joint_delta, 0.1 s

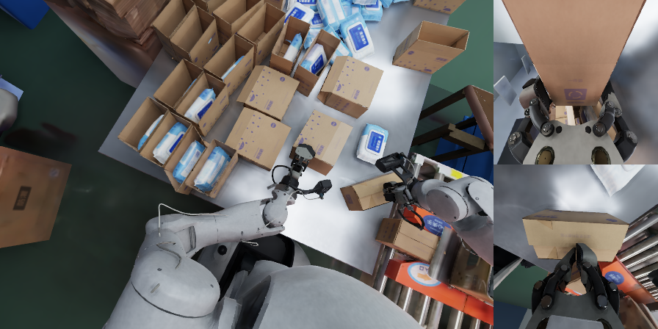R joints -7 -40 -8 -100 -13 9 65, 403 -193 122, 10 11 -99, 72 -70 0, 0. L joints 80 -69 -32 -87 152 20 -46, 419 91 88, 98 -8 -19, -20 -13 -97, 98. Camera 161 203 858, 18 7 -98, 42 -91 1

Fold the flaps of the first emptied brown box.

R498500498500500499499500 L452441497585562483443490
